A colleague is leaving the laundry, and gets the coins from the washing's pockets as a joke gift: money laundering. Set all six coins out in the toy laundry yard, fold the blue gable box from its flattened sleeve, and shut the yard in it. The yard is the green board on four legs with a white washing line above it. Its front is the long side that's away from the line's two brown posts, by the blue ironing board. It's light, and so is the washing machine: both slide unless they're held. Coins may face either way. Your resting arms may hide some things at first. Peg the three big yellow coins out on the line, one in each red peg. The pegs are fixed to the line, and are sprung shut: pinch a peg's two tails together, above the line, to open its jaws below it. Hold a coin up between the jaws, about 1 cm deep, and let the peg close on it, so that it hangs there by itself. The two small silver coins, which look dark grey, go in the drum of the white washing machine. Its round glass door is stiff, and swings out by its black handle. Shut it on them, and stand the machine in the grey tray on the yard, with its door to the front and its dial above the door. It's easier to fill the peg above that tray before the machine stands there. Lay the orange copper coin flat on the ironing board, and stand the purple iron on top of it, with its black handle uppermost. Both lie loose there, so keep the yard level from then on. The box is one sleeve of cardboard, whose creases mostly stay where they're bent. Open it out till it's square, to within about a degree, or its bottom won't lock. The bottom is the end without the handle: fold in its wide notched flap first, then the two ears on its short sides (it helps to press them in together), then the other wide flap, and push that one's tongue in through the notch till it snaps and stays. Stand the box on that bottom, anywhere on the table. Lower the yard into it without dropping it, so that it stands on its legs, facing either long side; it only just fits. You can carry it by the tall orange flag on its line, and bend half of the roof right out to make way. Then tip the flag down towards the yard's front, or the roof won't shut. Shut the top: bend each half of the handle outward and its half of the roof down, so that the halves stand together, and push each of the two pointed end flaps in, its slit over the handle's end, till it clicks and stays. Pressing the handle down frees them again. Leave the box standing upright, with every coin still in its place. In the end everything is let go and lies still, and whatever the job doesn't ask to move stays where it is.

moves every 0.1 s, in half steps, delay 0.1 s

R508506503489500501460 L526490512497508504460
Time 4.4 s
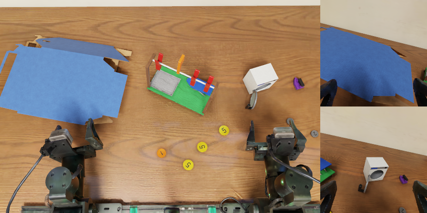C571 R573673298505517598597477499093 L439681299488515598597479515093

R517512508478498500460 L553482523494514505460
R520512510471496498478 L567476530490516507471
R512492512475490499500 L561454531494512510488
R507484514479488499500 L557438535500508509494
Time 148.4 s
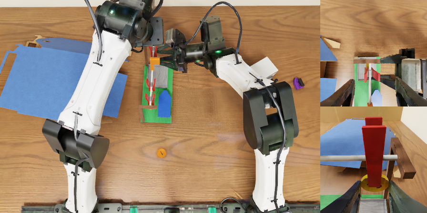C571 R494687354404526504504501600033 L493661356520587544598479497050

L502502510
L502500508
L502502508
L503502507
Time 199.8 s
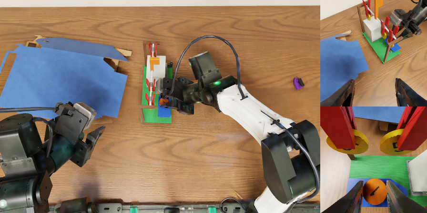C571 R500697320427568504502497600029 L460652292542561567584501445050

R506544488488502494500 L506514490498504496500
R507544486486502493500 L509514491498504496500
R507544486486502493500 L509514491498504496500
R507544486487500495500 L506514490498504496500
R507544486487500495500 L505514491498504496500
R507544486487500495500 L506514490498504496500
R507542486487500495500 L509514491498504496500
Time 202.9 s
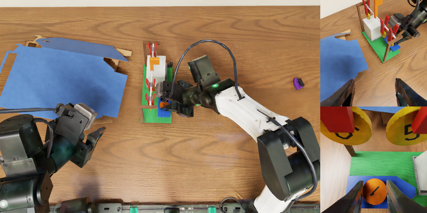C571 R500701319428569503503499600029 L460653291542562566584501445050

R500510500495500498500 L508508494498504496500
R500510500495500498500 L508508494498504496500
R500510500 L506508495
R500510500 L506508495
R500510500 L506508495
R500508500 L506508495498504496500
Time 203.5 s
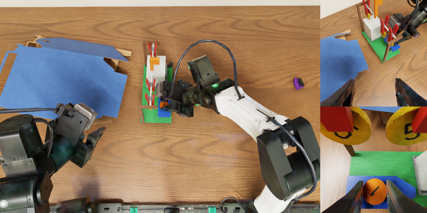C571 R500702319428570502503500600029 L460653291542562566584501445050

R500504500 L508508494498504496500
L508508494498504496500
L506508495498504496500
L506508495
L506508495498504496500
L508508494498504496500
L508508494498504496500
L506508495498504496500
L506508495
L508508494498504496500
L508508494498504496500
L506508495
L506508495
L506508495
L506508495
L506508495
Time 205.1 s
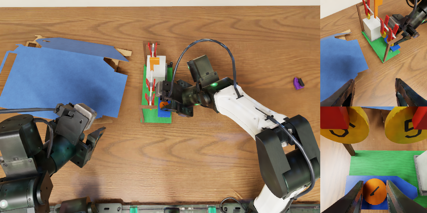C571 R500702319429570501503501600029 L461653291543562566584501445050

L508508494498504496500
L508508494498504496500
L506508495
L505506496
L505506496
R500502500500500500522 L505506496
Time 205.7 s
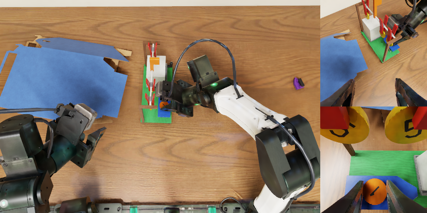C571 R500702319429570501503501600029 L461653291543562566583500445050

R500502500500500500522 L505506496
R502502499500500500512 L505506496
L505504496
L503504496
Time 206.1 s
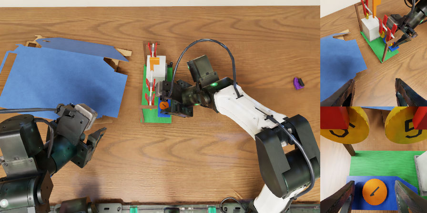C571 R500702319428570501502501600049 L461653291544562565583500445050

L503504496
L503504496
L503504496
R515486499 L503504496
R530472499 L503504496
R559448499
R587424505507500501500
R590418517515504504500
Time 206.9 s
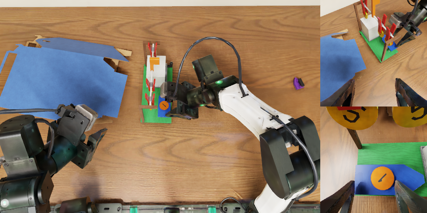C571 R506702316430572496504509599049 L461654291544562565583499444050

R579414527524504509500
R572424521521504508500
R573442523519510507500
R575454528518516505500
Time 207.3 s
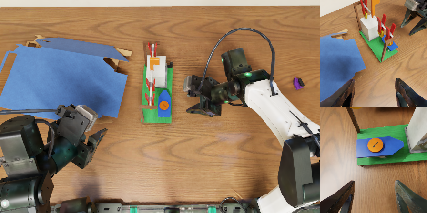C571 R521694318430572501510508599049 L461654291544561565583499444050

R581462526515520504500
R585472520512522503500
R584482513508524503500
R582486510508524503500
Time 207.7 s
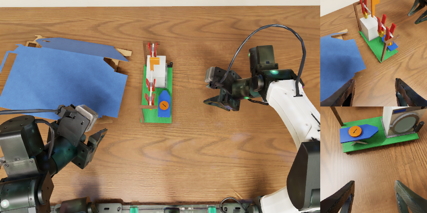C571 R536691324431571514524504597049 L461654291545561565583499444050

R553486504508516503500
R552484506508516503500
R561484511510520502500
R581484517509526500500
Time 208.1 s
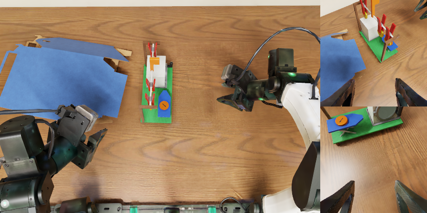C571 R546691326433570522536504593049 L461654291545561565583499444050

R555484509507518501500
R555484509507518501500
R564484514507522501500
R582486519507528501500
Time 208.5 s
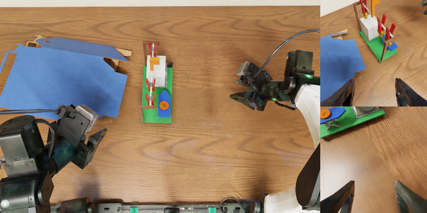C571 R557691329436570531547504588049 L461654291545561565583499444050

R555486514507520501500
R555488514505520502500
R563490517505524502500
R583492521504530500500
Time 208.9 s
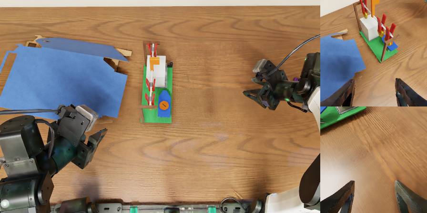C571 R568691331440569540557502582049 L461654291545561565583499444050

R558494515503520501500
R559494516501520502500
R572492526504524500500
R590488531506530499500
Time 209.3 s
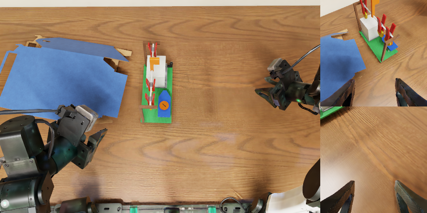C571 R578692333445569547567503574049 L461654291545561565583499444050

R564486523504522500500
R564488523502522499500
R575488527504526498500
R593490529504532498500
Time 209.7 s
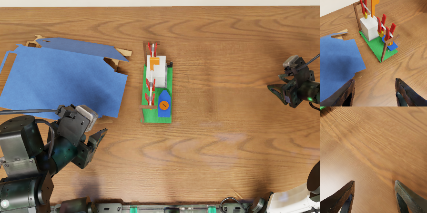C571 R589692336451568554575503566049 L461654291545561565583499444050

R569490520503524496500
R569490520501524497500
R578490525503528496500
R598492529503534496500
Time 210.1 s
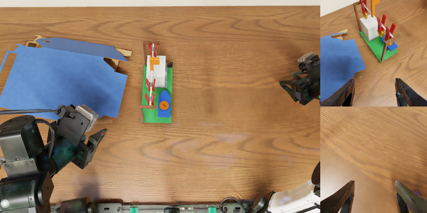C571 R599692339457567560583503556049 L461654291545561565583499444050

R601502525501536497500
R600508528499534498500
R586510523499530498500
R561526522498524496500
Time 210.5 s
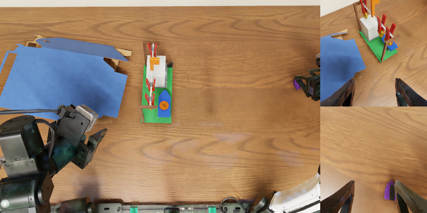C571 R613694343467567566591503542049 L461654291545561565583499444050

R541534521500518496500
R527540516498512496500
R516532506497510499500
R509532500497506499500
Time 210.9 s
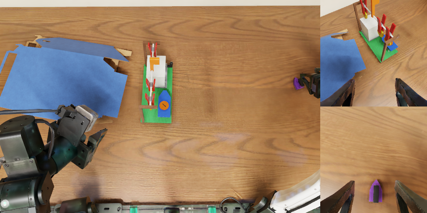C571 R620699347473566570594501535049 L461654291545561565583499444050

R504530500497506499500
R501536497496504500500
R498536496494504501500
R501532497496504500500
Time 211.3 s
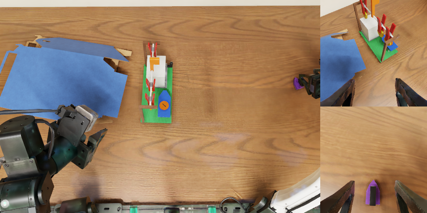C571 R620702347474566570594501534049 L461654291545561565583499444050

R501528497
R499528498
R498528496
R498522496
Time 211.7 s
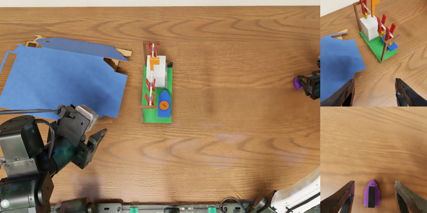C571 R621705348474566570594502533049 L461654291545561565583499444050

R497516495
R498512496
R498510496
R498510496
R498510496
R498510496
R498510496
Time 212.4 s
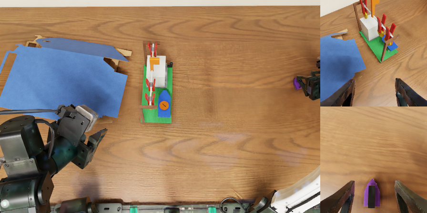C571 R621706348474566570594502533049 L461654291545561565583499444050

R496508497
R497504499
hold
hold
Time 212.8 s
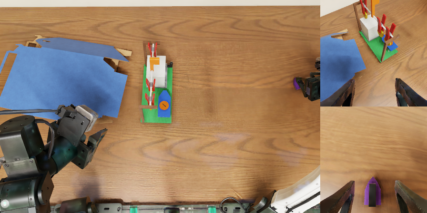C571 R621707347475567569595502532049 L461654291545561565583499444050

hold
R497508499499500498495
R497516495499500498495
R497520493500498500493
R498520492500498500495
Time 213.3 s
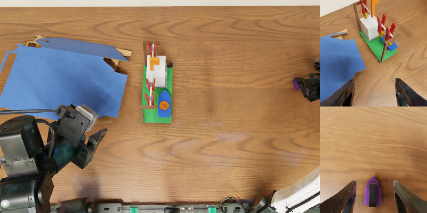C571 R620709347476568570595501532044 L461654291545561565583499444050

R499518494
R501518493
R501518493
R500518491
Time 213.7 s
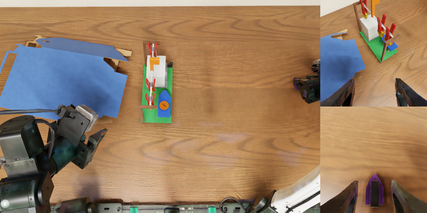C571 R620711346475568569595501532041 L461654291545561565583499444050

R501512493
R504506494
R505502497
R504502498
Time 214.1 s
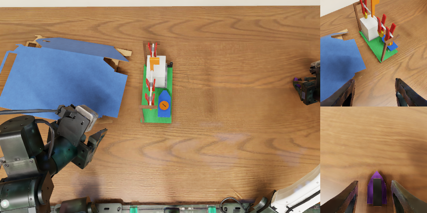C571 R620713346475568569595502532041 L461654291545561565583499444050

R504502498
R504500498
R505500497
R505500497
R504500498
R504500498
R504500498
R505500497
R505500497
hold
R502500499502498499495
R502500499502498499495
R500500500500498500490
R499500498500498500490
R500500500502498499490
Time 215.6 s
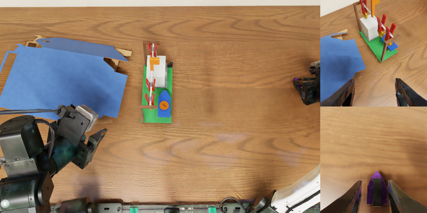C571 R620713346475568569595502532030 L461654291545561565583499444050

R502498499502498499490
R502498499500498500490
R499500498500498500490
R500498500500498500492
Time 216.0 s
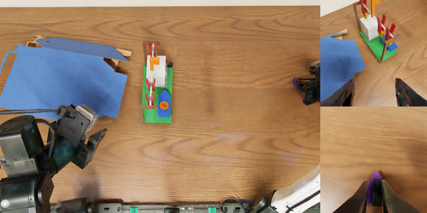C571 R620713346475568569595501533013 L461654291545561565583499444050

R500498500500498500494
R502498499500498500495
R502498499500498500495
R502498499501498502495
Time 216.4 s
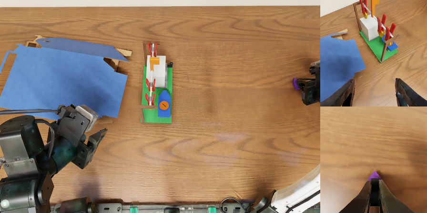C571 R620713346475568569594501533010 L461654291545561565583499444050

R500498500501498502505
hold
hold
hold
